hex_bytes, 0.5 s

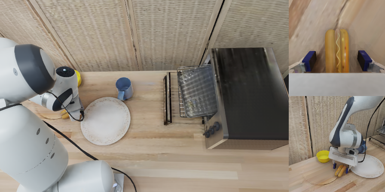R -442 890 371, -30 94 -17, -47 1 88, 80. Camera 919, -6 89 44, 100 6 0

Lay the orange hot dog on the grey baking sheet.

7FB7FA84F805801809274
